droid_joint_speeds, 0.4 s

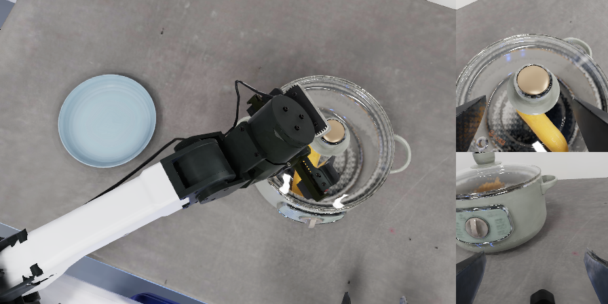R joints 5 1 0 -9 -10 6, 233 -253 118, 94 24 -22, 22 -97 -13, 88. L joints -42 117 115 -39 -3 -1, 429 -73 221, 56 -48 -68, -65 -76 0, 79. Camera 227 -10 804, 23 8 -97, 33 -95 0

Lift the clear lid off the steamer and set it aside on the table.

[0.00, 0.00, 0.00, 0.00, 0.00, 0.00, 0.00, -0.01, 0.15, 0.27, -0.16, 0.01, 0.00, 0.12]
